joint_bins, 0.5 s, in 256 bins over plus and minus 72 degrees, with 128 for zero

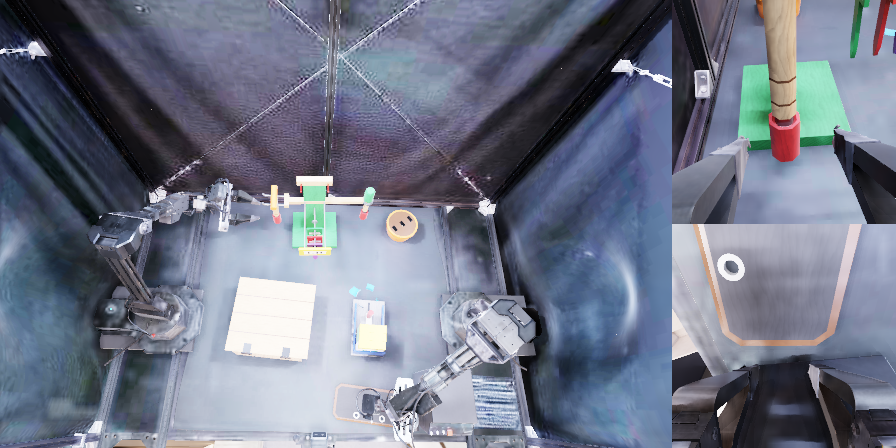R joints 38 16 22 15 66 38, -242 -256 29, -2 -34 -94, 99 -11 2, 42. L joints 83 14 38 -88 71 139, 321 218 137, 4 -96 -26, -100 -4 1, 45. Camera -228 18 1229, 42 -4 -91, 1 -100 5

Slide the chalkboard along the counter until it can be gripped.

128 128 128 128 128 128 182 128 128 128 128 128 128 193
